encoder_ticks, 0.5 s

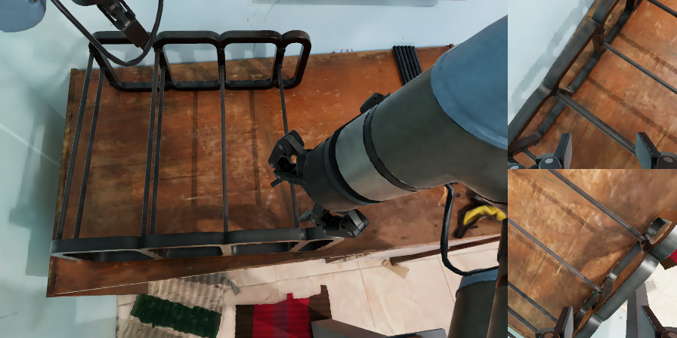R joints -34 -68 -116 -71 93 113, 320 -46 317, 11 22 -97, -82 -54 -21, 59. L joints -85 -102 -84 -72 79 61, 645 177 320, 22 -20 -96, -83 -55 -7, 59. Camera 207 42 728, 37 -9 -93, -12 -99 5
1664,1277,730,1239,3104,3329,59,1082,886,1097,1224,2945,2741,59

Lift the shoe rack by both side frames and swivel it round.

1678,1249,712,1304,3132,3425,60,1062,826,1157,1200,2945,2800,59
